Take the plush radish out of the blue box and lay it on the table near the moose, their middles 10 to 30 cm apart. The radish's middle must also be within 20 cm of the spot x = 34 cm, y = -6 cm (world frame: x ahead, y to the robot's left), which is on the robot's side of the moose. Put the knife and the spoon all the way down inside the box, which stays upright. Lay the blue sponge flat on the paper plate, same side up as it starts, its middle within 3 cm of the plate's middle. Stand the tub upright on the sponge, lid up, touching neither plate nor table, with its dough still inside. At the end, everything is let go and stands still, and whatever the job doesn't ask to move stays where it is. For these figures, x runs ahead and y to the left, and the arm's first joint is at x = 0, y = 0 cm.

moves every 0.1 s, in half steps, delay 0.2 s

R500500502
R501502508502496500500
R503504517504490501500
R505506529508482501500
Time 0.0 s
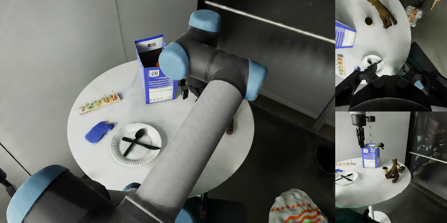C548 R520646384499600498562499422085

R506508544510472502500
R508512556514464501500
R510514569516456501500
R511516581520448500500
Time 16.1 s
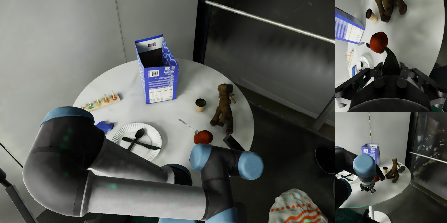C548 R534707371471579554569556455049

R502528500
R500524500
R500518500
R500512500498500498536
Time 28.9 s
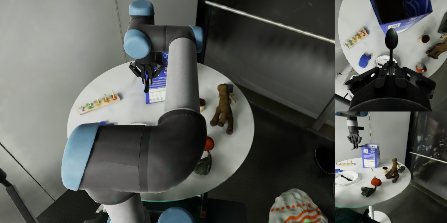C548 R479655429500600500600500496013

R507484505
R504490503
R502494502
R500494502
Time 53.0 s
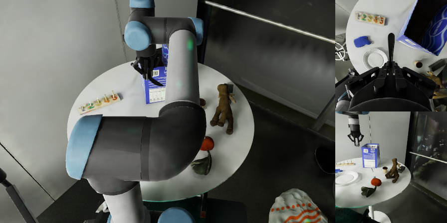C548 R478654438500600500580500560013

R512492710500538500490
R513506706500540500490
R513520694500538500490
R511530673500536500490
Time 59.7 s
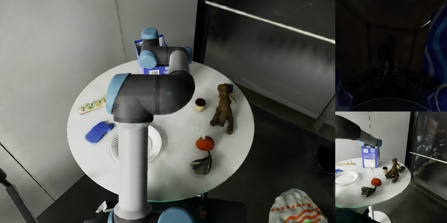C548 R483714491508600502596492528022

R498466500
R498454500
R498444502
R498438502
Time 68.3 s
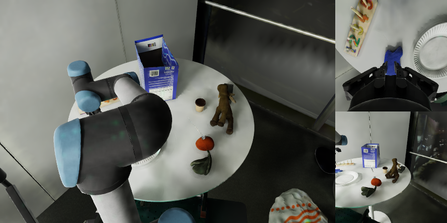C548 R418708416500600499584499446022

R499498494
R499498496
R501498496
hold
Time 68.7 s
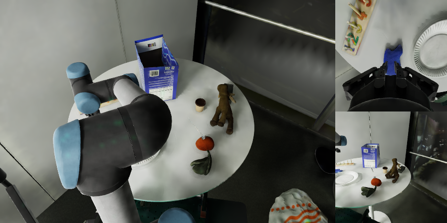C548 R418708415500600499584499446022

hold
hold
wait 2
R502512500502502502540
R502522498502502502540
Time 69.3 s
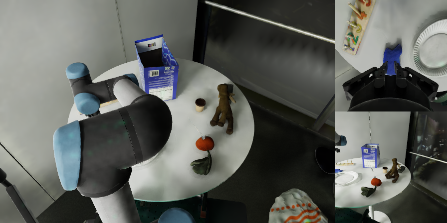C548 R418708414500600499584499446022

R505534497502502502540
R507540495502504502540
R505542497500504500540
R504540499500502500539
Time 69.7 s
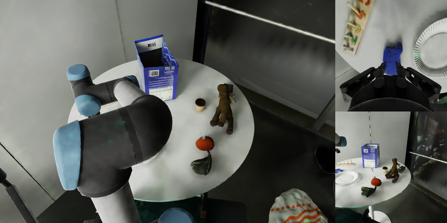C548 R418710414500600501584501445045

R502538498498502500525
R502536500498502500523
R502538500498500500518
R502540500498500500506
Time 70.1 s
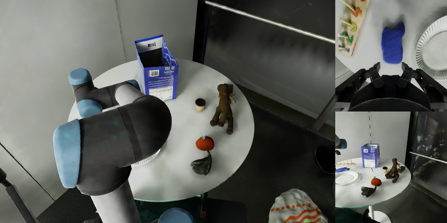C548 R418714414499600501583501445078

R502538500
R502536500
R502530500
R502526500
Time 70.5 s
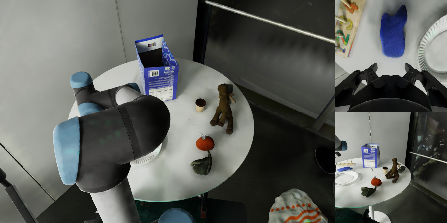C548 R418718414500600501583501445085

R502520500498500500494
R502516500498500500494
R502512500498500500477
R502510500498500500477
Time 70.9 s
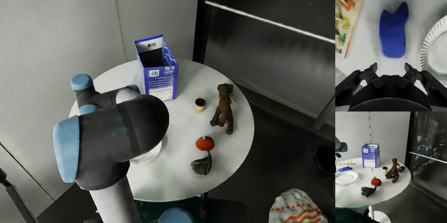C548 R418720414500600501583501445085

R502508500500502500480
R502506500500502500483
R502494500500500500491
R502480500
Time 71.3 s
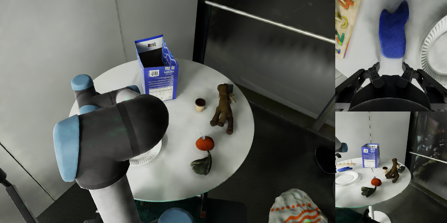C548 R419720414500600500583501444062

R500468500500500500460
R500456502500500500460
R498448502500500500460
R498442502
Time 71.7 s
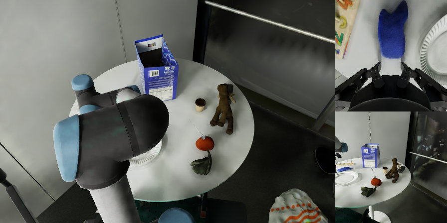C548 R419719413500600500583500444061

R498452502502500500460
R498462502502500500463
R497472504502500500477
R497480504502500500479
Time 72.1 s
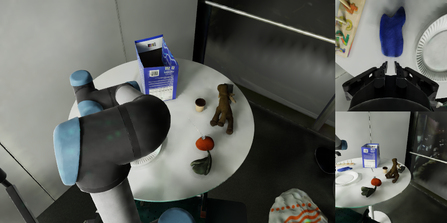C548 R419715413500600499583499444021

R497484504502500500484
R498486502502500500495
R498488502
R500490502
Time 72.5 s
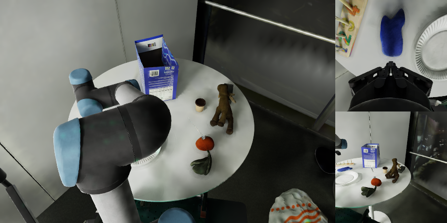C548 R419713414500600499583500444001

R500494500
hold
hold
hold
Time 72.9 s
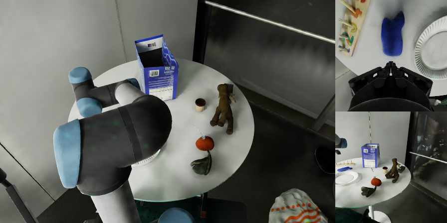C548 R419712414500600500583500444001

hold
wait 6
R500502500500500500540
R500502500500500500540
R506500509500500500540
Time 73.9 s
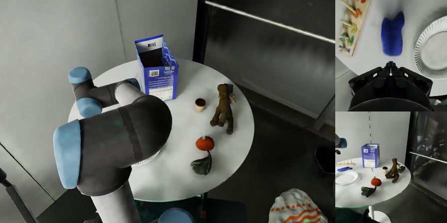C548 R419712414500600500583500444001

R513498519500500500540
R519496528500500500540
R524494537500500500540
R527492542500500500540
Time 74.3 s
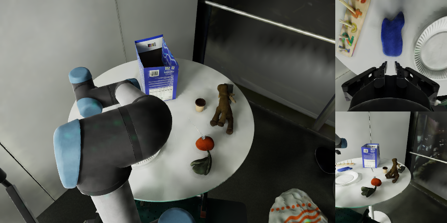C548 R420712415500600500583500444040

R528490544500502500540
R528490544500502500539
R528490544500502500527
R522492535500502500512
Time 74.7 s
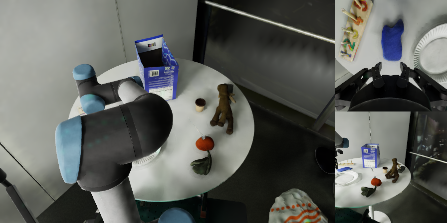C548 R422711419500600500583500444072

R520492532
R521492530
R519492528
R519492528
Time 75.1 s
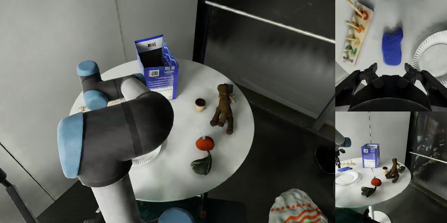C548 R425710423500600500583500444085

R519492528
R517492528
R516494525
R514494523
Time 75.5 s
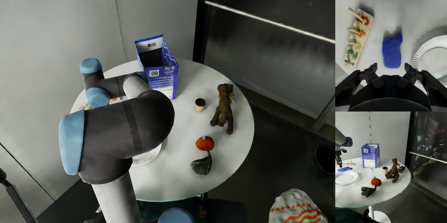C548 R427710426500600500583500444085

R514494521
R512494521
R513494519
R511496518
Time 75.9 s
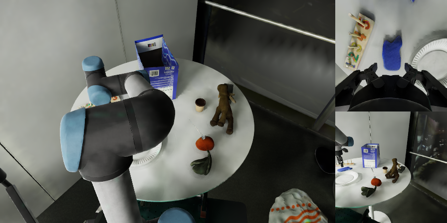C548 R428709428500600500583500444085

R511496516
R510496514
R508496514
R508496512
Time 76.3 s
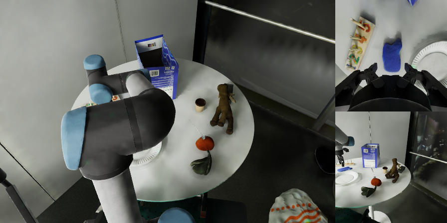C548 R430709429500600500583500444085

R508496512
R508496512
R508496512
R506496511
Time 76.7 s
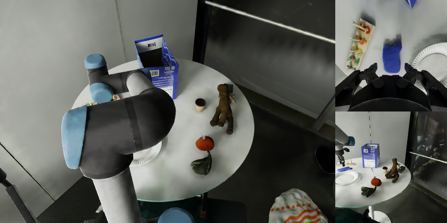C548 R430709430500600500583500444085

R506496511
R506496511
R506496511
R508496512
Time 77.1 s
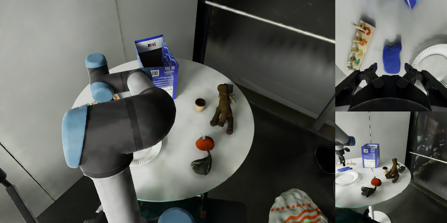C548 R431709431500600500583500444085

R508496512
R508496512
R506498509
R505498507
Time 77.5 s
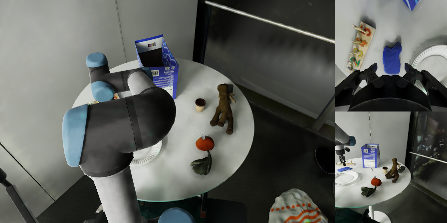C548 R431708432500600500583500444085

R503498507
R503498505
R503498505
R501498504
R502498502
hold
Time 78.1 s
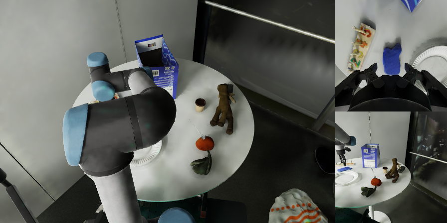C548 R432708433500600500583500444085

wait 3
R500512500498498502500
R500524500
R500534500498496502500
R502542500
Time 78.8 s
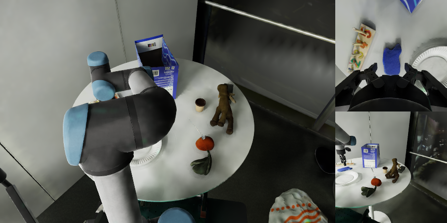C548 R432709433500600500583500444085

R502548498498494500500
R502550498
R502550498
R502548498
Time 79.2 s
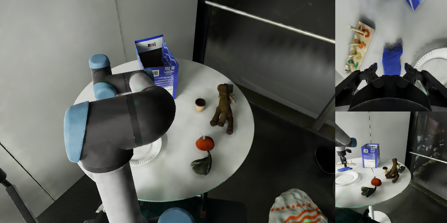C548 R432713433499600499584500445085

R502542498
R502536498
R502528498
R503524496
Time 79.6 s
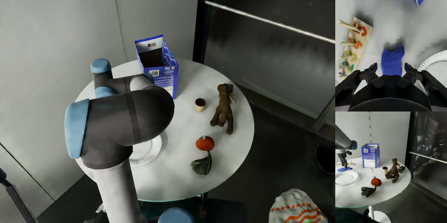C548 R432718433500600499584500446085

R503516496500500500493
R503512496500500500493
R503508496500500500476
R500506498500500500476
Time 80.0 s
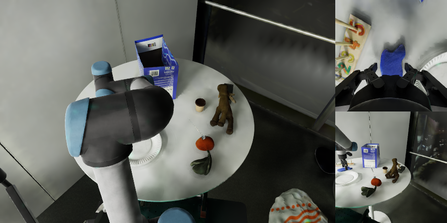C548 R432720433500600499584500446085

R500504498500500500480
R500504498500500500483
R500492498500500500492
R500480498
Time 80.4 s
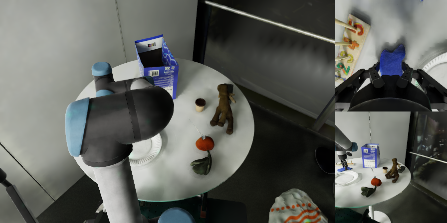C548 R432721433499600499584500446061

R500466498500500500460
R500456500500500500460
R500446502500500500460
R499442504
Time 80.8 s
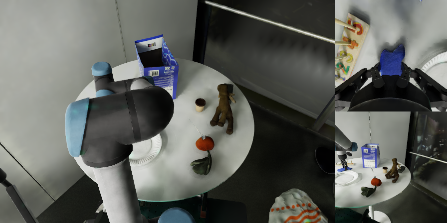C548 R433720433500600499584499446061

R499452504502500500460
R499462504502500500460
R499472504502500500460
R499480504
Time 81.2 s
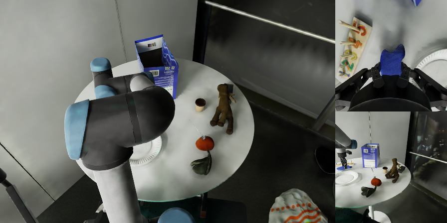C548 R433715433500600498584499446059

R499484504
R499486504
R499488504
R499490504
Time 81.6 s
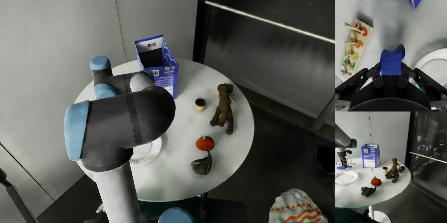C548 R433714433500600498584499446059

R500494502
hold
hold
hold
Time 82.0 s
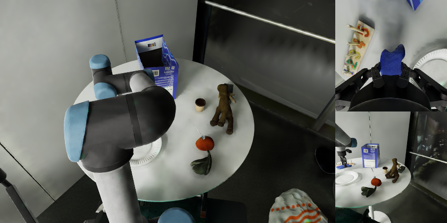C548 R432712433500600499584500446059

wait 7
R510500490500502500490
R539494467500512500490
R576486431500524500490
R614480389500536500490
R642480351502548500490
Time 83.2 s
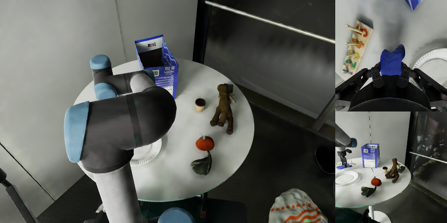C548 R435712431500600499583500444059

R653490323502554498490
R647502312502556498490
R627512322502552498490
R596516357500542500490
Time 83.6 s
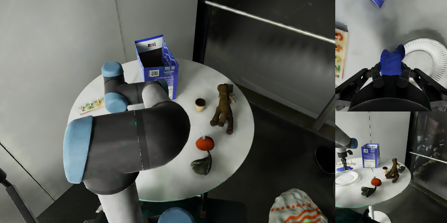C548 R452710413500600499571500429059

R561514401500528500490
R535508441500518500490
R518504469500510500490
R509500485
